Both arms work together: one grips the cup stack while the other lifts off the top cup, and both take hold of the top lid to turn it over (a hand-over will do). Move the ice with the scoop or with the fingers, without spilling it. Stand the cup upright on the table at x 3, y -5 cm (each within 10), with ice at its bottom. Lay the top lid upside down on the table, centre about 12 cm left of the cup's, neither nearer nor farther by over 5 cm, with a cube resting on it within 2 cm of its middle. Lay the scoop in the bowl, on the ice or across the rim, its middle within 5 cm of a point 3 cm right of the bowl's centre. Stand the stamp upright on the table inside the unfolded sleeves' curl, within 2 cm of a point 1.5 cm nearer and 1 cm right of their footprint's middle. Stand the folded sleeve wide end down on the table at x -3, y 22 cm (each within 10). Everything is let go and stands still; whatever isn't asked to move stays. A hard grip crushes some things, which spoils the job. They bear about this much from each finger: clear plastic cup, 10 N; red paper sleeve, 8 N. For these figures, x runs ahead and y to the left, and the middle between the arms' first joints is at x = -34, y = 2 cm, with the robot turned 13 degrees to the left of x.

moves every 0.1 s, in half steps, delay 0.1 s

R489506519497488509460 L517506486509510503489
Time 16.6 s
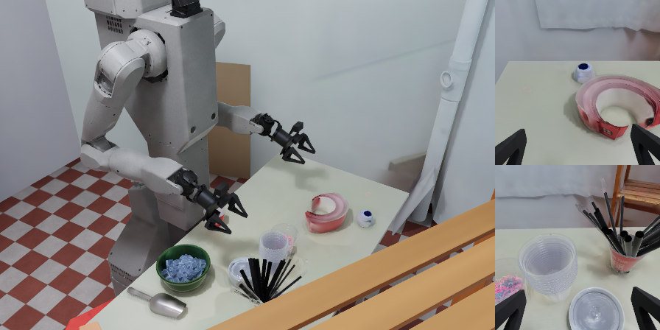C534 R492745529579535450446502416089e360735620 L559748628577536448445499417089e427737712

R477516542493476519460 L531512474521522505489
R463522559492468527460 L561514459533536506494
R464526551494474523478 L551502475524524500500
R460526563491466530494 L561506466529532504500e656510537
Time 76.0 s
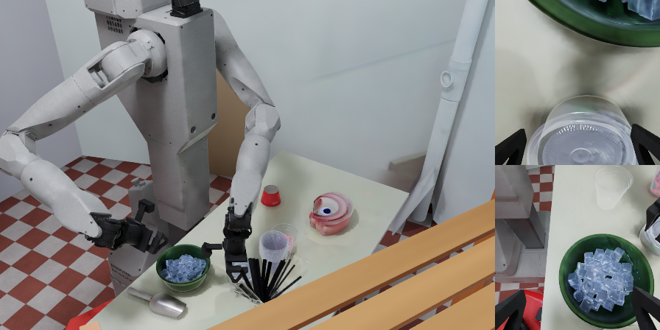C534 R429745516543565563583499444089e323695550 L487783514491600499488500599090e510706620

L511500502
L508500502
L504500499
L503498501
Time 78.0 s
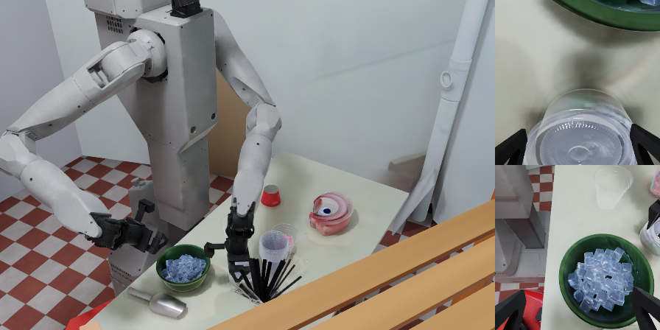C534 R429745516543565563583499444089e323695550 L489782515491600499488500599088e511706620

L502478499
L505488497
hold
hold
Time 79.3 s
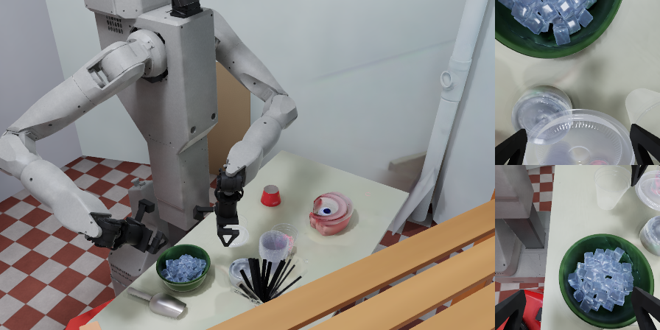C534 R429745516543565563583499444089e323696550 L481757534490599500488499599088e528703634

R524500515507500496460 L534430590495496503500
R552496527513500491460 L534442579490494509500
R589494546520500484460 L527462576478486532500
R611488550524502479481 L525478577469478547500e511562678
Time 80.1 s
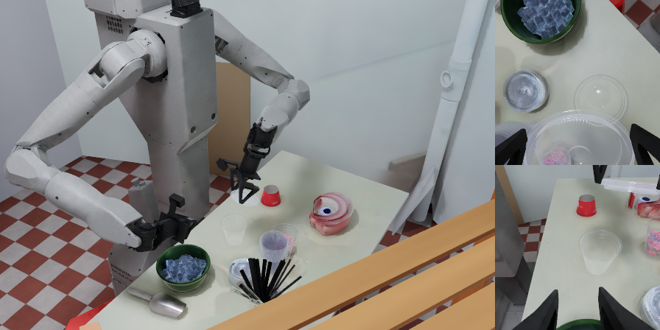C534 R457745536551537578584500445034e335705545 L491738559460587471469517593088e541708678

R559490516512502489500 L519500553475482541500e456544636
R582494539519502485500 L517502551475482541500e451540627
R557494524513502491500 L516504545479484533500e455530605
R580494536517502486500 L514504542479484536500e452526600
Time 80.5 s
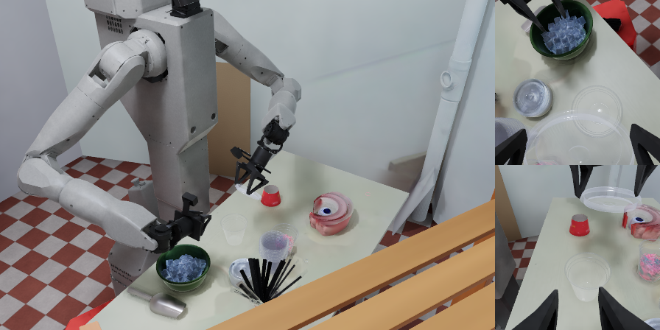C534 R467744541553526581584499445034e342712545 L494737565446571454456523587088e535715696

R556490518512504489500 L509506535482488531500
R579490528517504486500 L509508535484488530500
R552494520513502491500e539528505 L507504529485488524500
R577494535517500486500 L515500529481486529500
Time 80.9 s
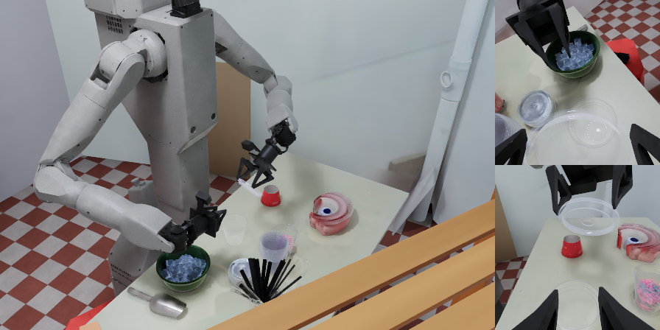C534 R479744547555514582583499444034e351720548 L497735571437550440443524579088e527718712

R555490521512502489500 L511504527483490526500
R577490528517504486500 L511506531482486531500
R553492522513502491500 L511508527485488524500
R571496537518500488500 L514502532481486529500
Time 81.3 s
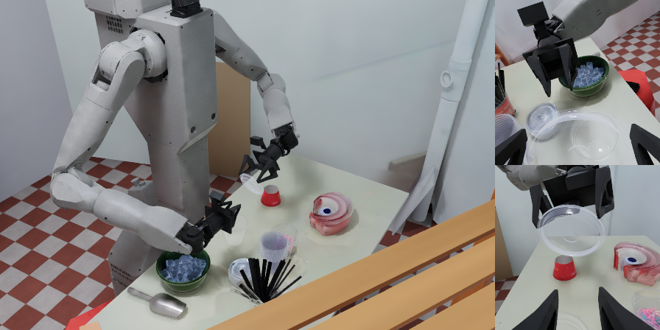C534 R493743555556499583583500444034e363728552 L500733576436524427430522568088e519720723

R550494524512502489500 L508506526487490523500
R570492532517502486500 L516500530481486532500
R547492524513502491500 L508504523485490524500
R550492534507502496500 L512506521487488523500e455514523
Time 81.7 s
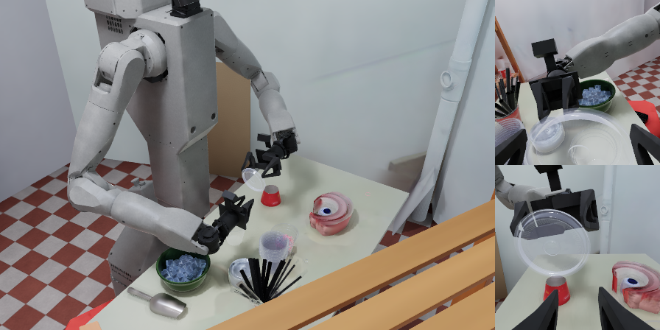C534 R502743560555488582583500444034e371734557 L503732580439505421423517561088e513721729

R554488551 L507506524487490523500e456516520
R543490546 L507498514490492517500
R535484537 L493510504
R516490516 L494504499
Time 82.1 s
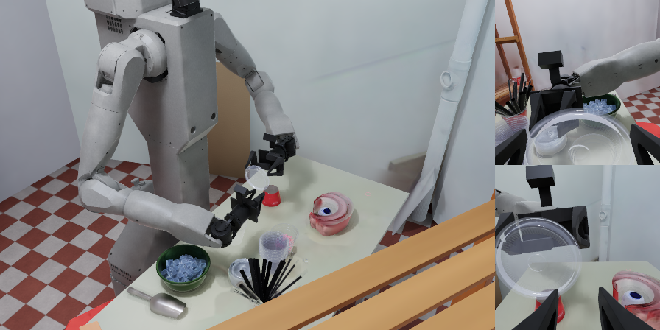C534 R510742570556486582583499444034e378737561 L506733585444493417417510555088e507723734

R506498501 L499494496
R503500493 L501494497
R503500493 L499496498
R503500493
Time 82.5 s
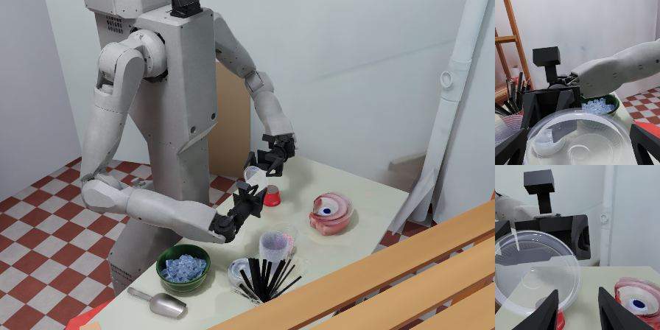C534 R511740572555485582583499444034e379738562 L505733585444492418417511555088e507723734

R501500494
R499500496
hold
hold
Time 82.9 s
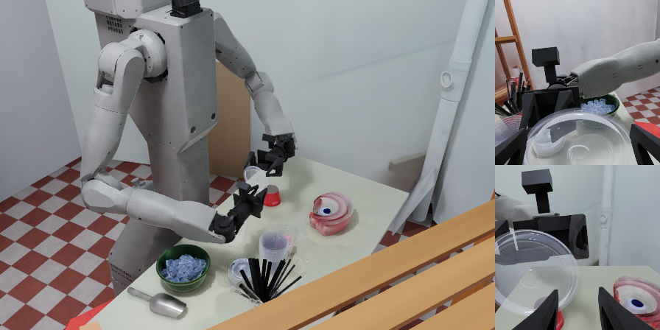C534 R512740571555485582583499444034e379738562 L505733585444492418417511555088e507723734

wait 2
R510502518
R520504533
R521500539
R520494537
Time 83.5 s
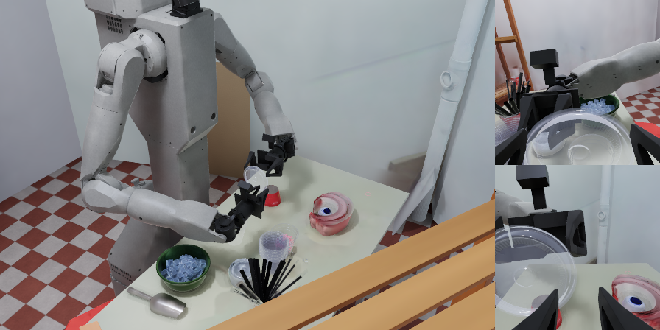C534 R514741574556486582582499443034e380738563 L505733585444492418417511555088e507723734

R512494521
R506494508
R501496504
R501496504
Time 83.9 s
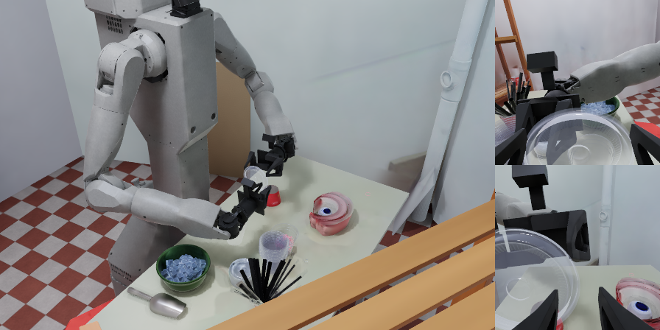C534 R515741577556486582582499443034e381739564 L505733585444492418417511555088e507723734

hold
hold
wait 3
R503496508
R507492514
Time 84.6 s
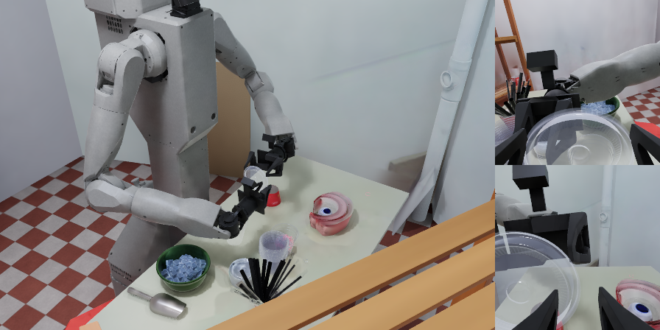C534 R516741577556486582582499443034e381739564 L505733585444492418417511555088e507723734

R505494511500498500466
R500498507500498500466
R500500500500500500482
hold
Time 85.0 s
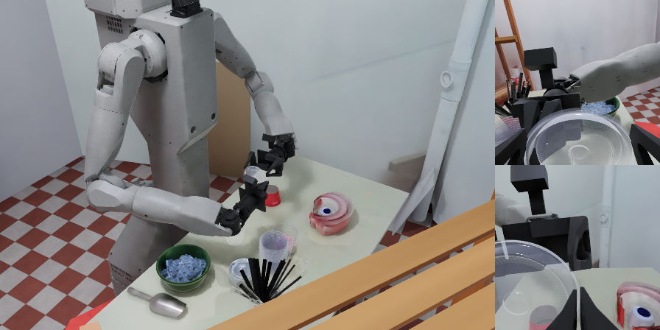C534 R516740579556486582583499444003e382739565 L505733585444492418417511555088e507723734

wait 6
L500500500500500500514
hold
hold
hold
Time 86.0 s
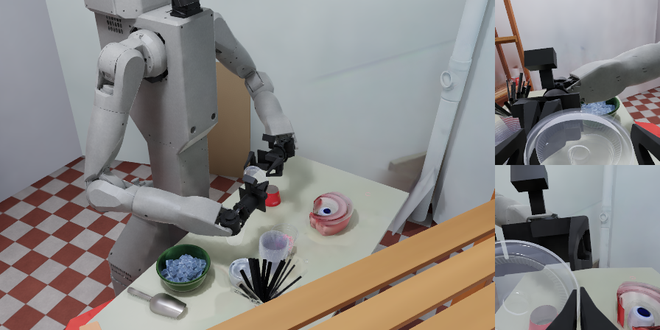C534 R516740579556486582583499444003e382739565 L505733585444492418417511555089e507723734

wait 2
L510502515
L520504530
R498508497 L541506554
R494518492 L555510574506500498500
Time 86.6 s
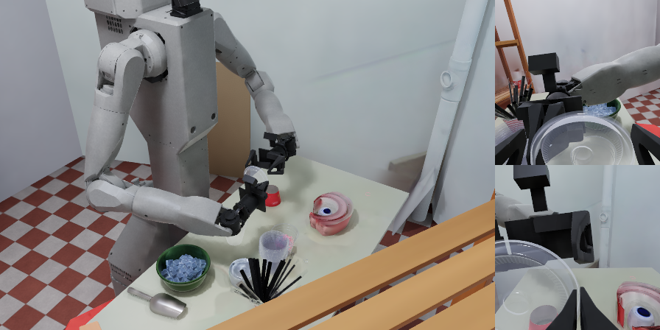C534 R516740579556486582583499444003e382739565 L507731587444490418418512555090e508721736

R493530490495498503498 L566512576525498490500
R496524493495498503498 L552508556530498487500
R496526493491498504498 L551498555535500484500
R497516495494498502498 L543494543529500485500
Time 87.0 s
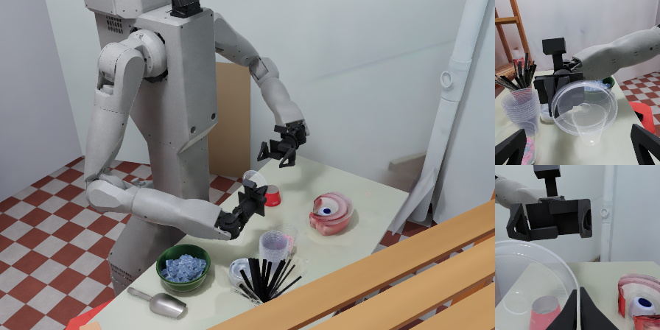C534 R515744578555489583583500444003e382739564 L519734600444507417417507556090e513710746

R501522497473496511498 L556492551535498484500e533436538
R502518499476496511498 L546496544528498488500e522450529
R499518496465494516498 L558494557535500484500
R503508493475498510498 L540500545528500488500
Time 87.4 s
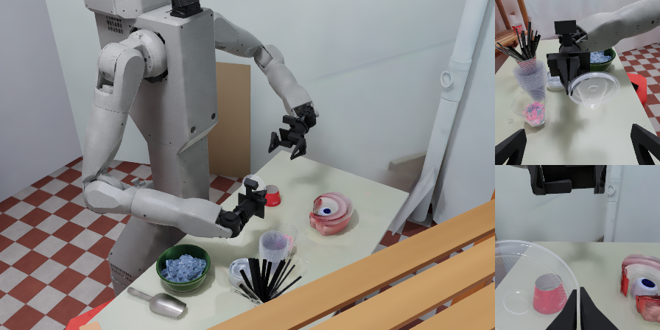C534 R515750578553505584585498447003e381737559 L529732608447530420417504556090e519699752

R502516499464494515498 L544494540525498488500
R503530501452492522498 L548492542527498487500
R502538503444490528498 L530496530518500490500
R508524494444492524498 L512496511507500496500
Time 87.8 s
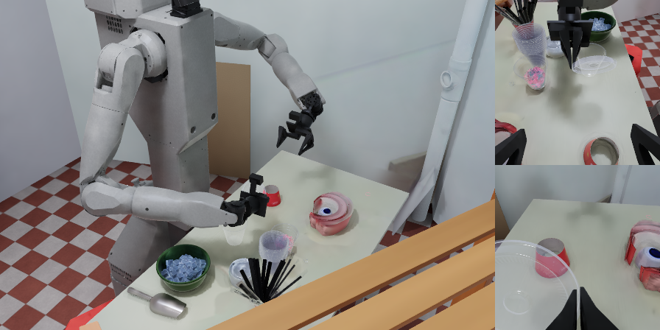C534 R515757580546537581588496452003e382734551 L537731616451548427417500556090e524689756

R509526492442492525498
R507526496444492524498 L496504501
R508524497444490524498 L496504501
R509526496444492524498
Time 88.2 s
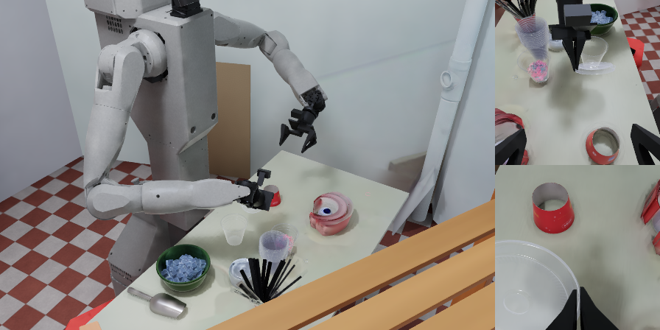C534 R515765580531574560591496459003e390729541 L539731618452551428417500555090e525686757

R513528494442492525498
R516528494442492525498
R517534493450492522498
R521540498455494519498e586488492
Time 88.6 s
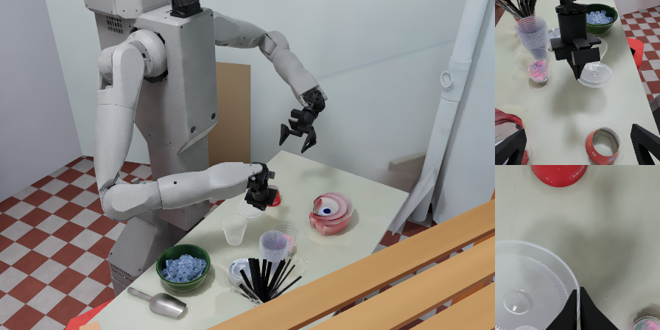C534 R514773580511595528594499466003e403726535 L539731618452551428417500555090e525687757

R519552497475496510498
R516560499
R503556501
R488550501
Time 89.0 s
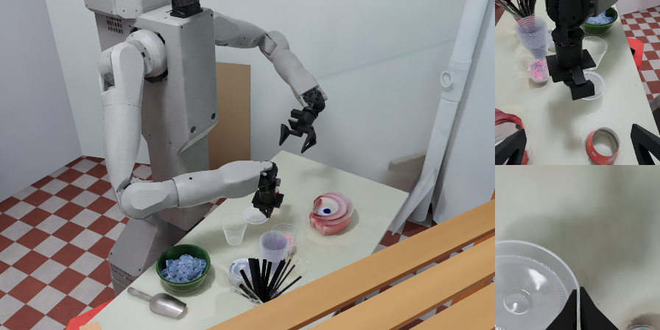C534 R518783580506599513595498468003e413726536 L539731618452551428417500555090e525687757

R493530504e490518524
R499518506e491516523
R499516510
R500516507
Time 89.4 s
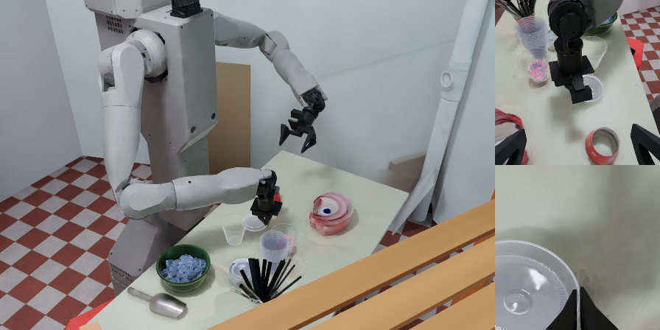C534 R517790579505599513595499468003e411728539 L539731618452551428417500555090e525687757

R499512503
R499506503
R498502504
R499502506
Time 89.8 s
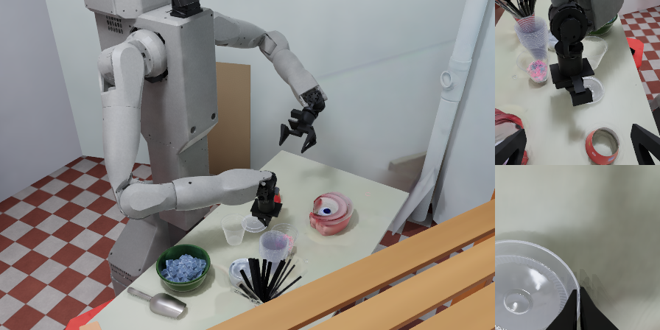C534 R517791579505599513595500468003e411729540 L539731618452551428417500555090e525687757

R499502503
hold
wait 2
R500500500500500500518
R500500500500500500518
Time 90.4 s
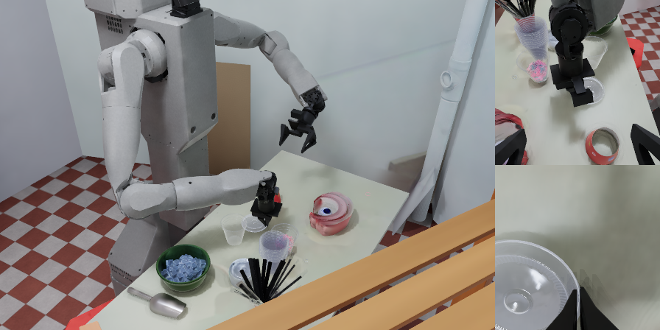C534 R517791580505599513595500468006e411729540 L539731618452551428417500555090e525687757

R500500500500500500513
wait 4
R500490500
R500482500
R499468498
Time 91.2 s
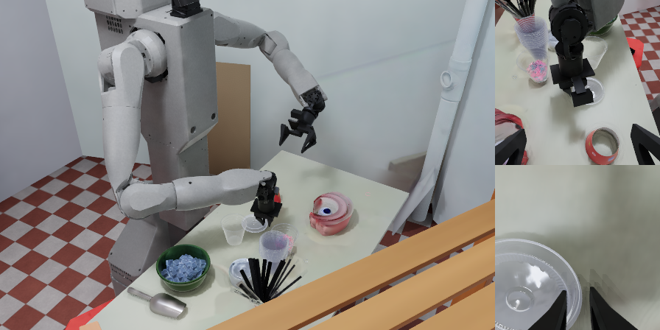C534 R516791580504599513595500468019e411729540 L539731618452551428417500555090e525687757

R501456497
R498410501507508496509
R492372506513514491509
R477370494517516489505e453486474
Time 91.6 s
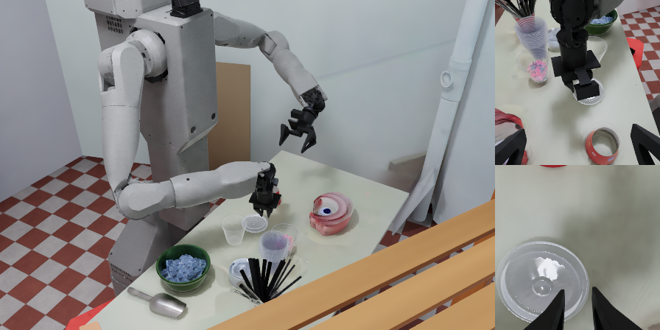C534 R516774583507598520593500464027e408727537 L539731618452551428417500555090e525687757

R460394484516516492500e439488478
R425448454512524497500
R400484427509530499500
R385504401506536498500
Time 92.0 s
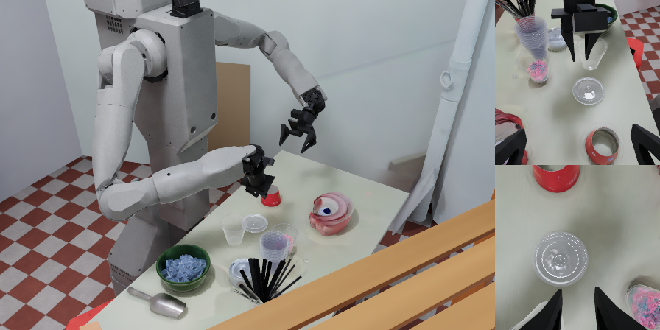C534 R509757578517595527588497453027e398725533 L539731618452551428417500555090e525687757

R376508391508538497500e323474513
R367506382508540497500e316466528
R354504369509544496500e304458538
R331508353502538503500e300434526
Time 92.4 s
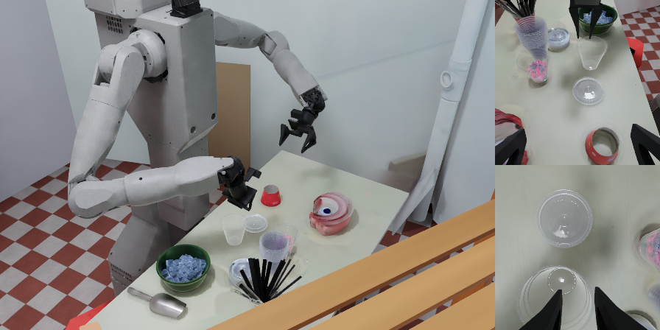C534 R495758562524593527578498437027e375721534 L539731618452551428417500555090e525687757

R309512335496534508500e294410513
R292514317490530514500e294388506
R277514308487526516500e296370502
R264516300483522518500e300356500
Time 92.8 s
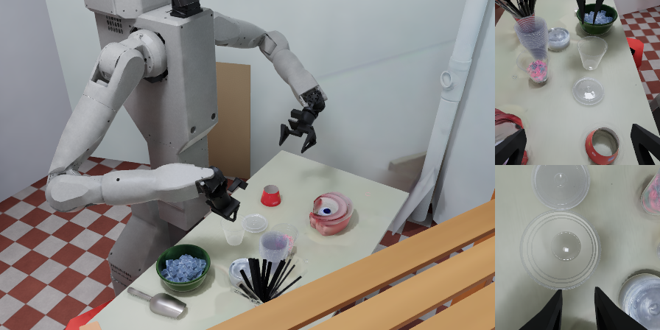C534 R481760548525594524571500429027e359716536 L539731618452551428417500555090e525687757

R253516291481520522500e305346504
R246518285480518523500e314344507
R241520281476518526500e325344512
R266540303480514523500e351368516
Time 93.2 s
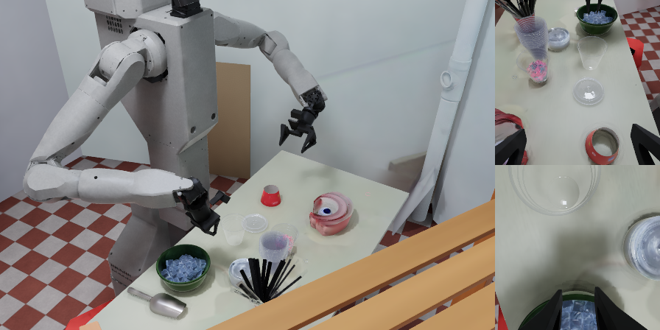C534 R465761534523595520566500425027e345708537 L539731618452551428417500555090e525687757

R290562328483510521500e378394520
R322570354483508518500e404416519
R354574386488506515500e427438518
R389558421492504513500e450454512
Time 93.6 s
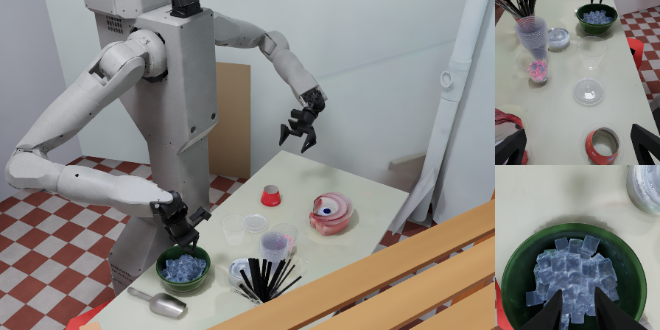C534 R450767520519597514564499423027e336701539 L539731618452551428417500555090e525687757

R427540453495502511500e468470507
R469518490
R501498504
R506492501
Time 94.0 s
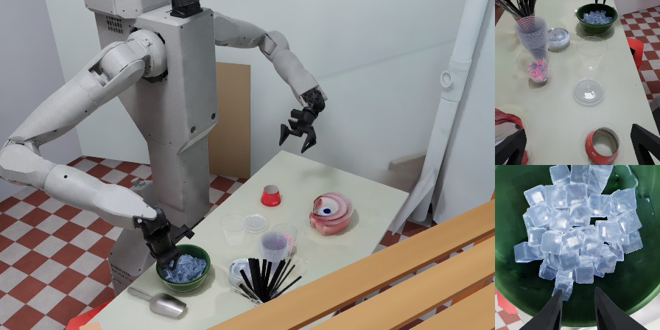C534 R438774512513598511562500422027e330696540 L539731618452551428417500555090e525687757

R503496498
R503496498
R503496498
R503496498
R503496498
R502498499
hold
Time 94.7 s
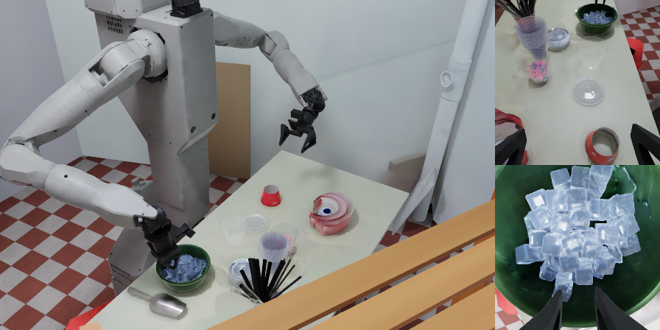C534 R438774512514598511562500422027e331696540 L539731618452551428417500555090e525687757

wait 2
R501516494
R503532491
R504538492
R503534493
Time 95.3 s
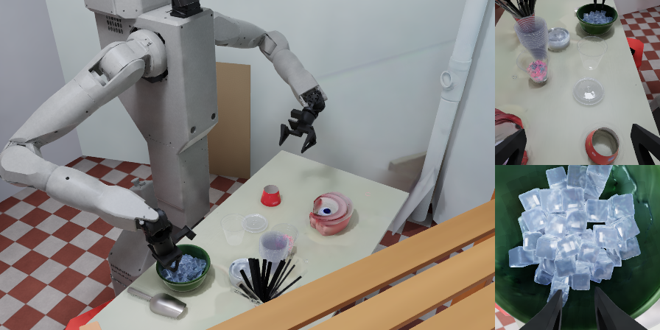C534 R439777511513598511563500422027e332697539 L539731618452551428417500555090e525687757

R502526499
R501520502
R501518502
R501520502
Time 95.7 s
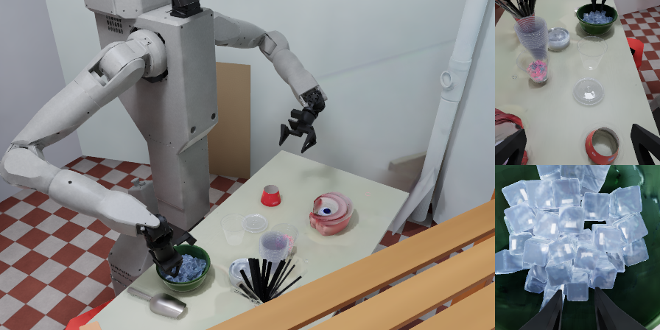C534 R439781511513599511563500422027e333699540 L539731618452551428417500555090e525687757

R500514500501502497485
R500506500501502497485
R499504503500500500493
hold
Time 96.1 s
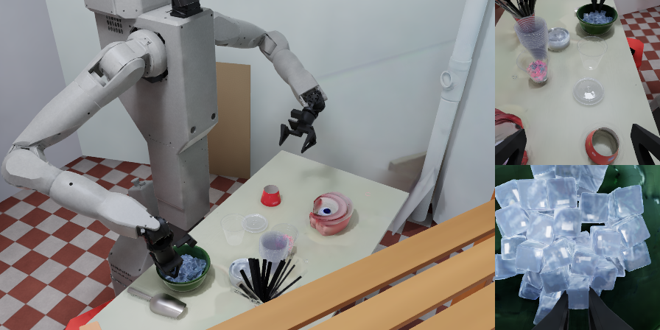C534 R440783510515598511562499422015e333700541 L539731618452551428417500555090e525687757

hold
R497504502
R497504502
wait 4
R500480500
R500460500
R499426503
R502404503
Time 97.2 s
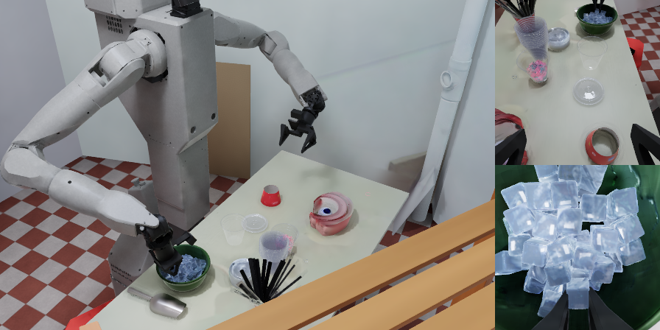C534 R439776510515598511562499422015e332698540 L539731618452551428417500555090e525687757

R521414527500492500500
R539438554502486499500
R564462587504478499500
R585470594503474498500
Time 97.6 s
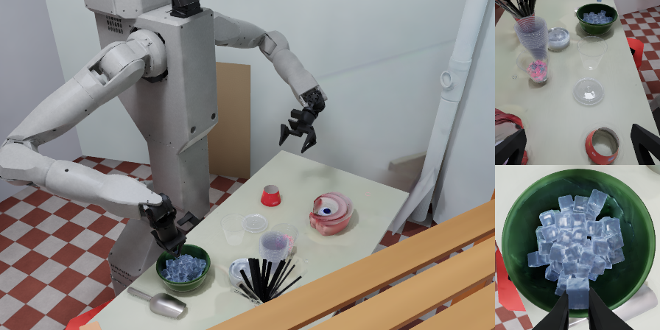C534 R444764518514598513567500426015e332694536 L539731618452551428417500555090e525687757

R603470602502470496500e578536455
R617464609500468493500e595554462
R631462626502464492500e617574469
R644462649503458493500e640590475
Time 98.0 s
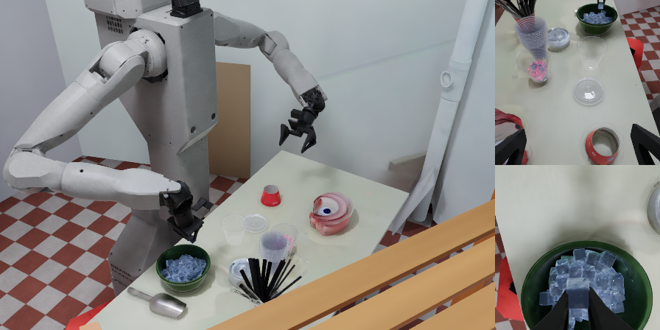C534 R455762531512598516576502435015e341698531 L539731618452551428417500555090e525687757

R658458666504454492500e664602481
R672454683504450492500e692608484
R665470673501452502500e707600478
R657488664498454511500e723590473
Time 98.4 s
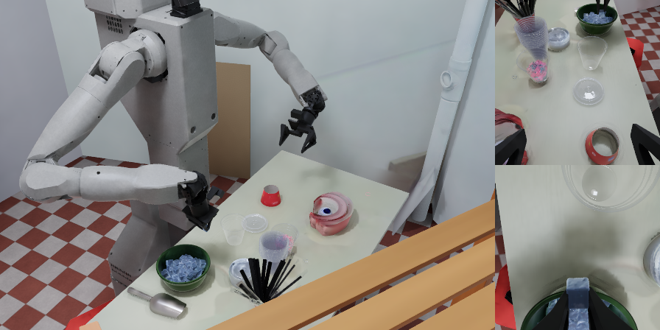C534 R465761544510597520583503444015e351706530 L539731618452551428417500555090e525687757

R634504639495460518500e714570467
R614516616492464524500e706554462
R598514591491470523500e678540464
R581508571491476518500e650528469
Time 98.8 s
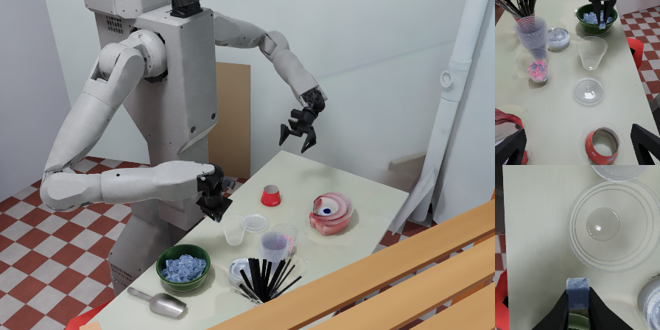C534 R474763555504598522587507452015e364712528 L539731618452551428417500555090e525687757

R569502555492480513500e623520475
R555496538494486509500e595512480
R541492521495490503500e565506485
R527490504e535502491
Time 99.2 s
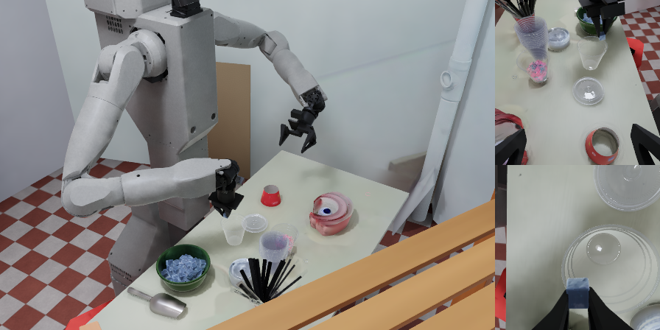C534 R482764564495598519591512461015e378715526 L539731618452551428417500555090e525687757

R512492497
R499498496
hold
hold
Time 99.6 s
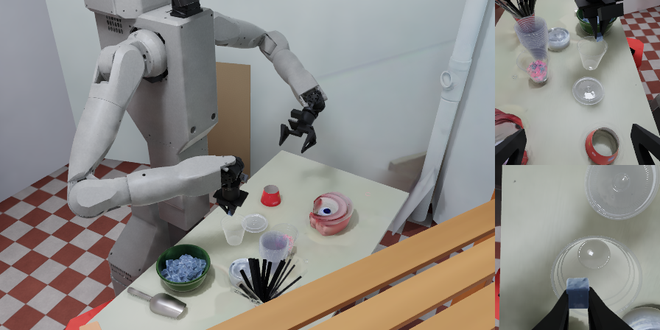C534 R484763564496598518591511461015e382716525 L539731618452551428417500555090e525687757

hold
R504518499
R512538499499502503500
R509550499
R504552509e507504503
R500552507e503502501
